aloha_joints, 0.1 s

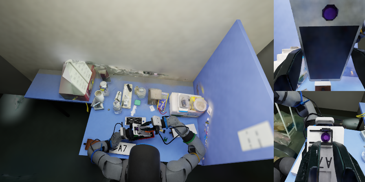R joints -52 -53 28 -20 62 29 56, 212 15 260, -20 95 -24, 98 20 0, 16. L joints -32 54 -77 2 -71 -66 -42, 210 23 201, 18 -84 52, -98 -21 0, 64. Camera 6 42 1026, 50 2 -87, 8 -100 2
[-0.562, 0.951, -1.341, 0.041, -1.247, -1.148, -0.737, 0.78, -0.915, -0.928, 0.487, -0.344, 1.085, 0.500, 0.982, 0.19]

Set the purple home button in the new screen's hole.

[-0.562, 0.951, -1.341, 0.041, -1.247, -1.148, -0.737, 0.64, -0.924, -0.928, 0.476, -0.335, 1.092, 0.500, 0.993, 0.20]
